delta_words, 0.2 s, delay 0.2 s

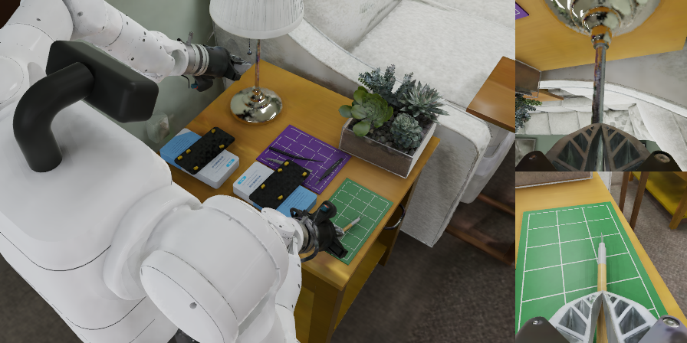R 189 1065 698, 59 64 48, 64 -1 -77, 7. L -26 915 1131, 71 49 50, -59 3 81, 0. Camera 1089, 0 77 64, 100 0 0

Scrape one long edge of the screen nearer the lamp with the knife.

R left 51 up 23 away 18 ccw 2 tipleft 2 close 7 L left 11 down 7 near 13 tipnear 6 tipleft 4
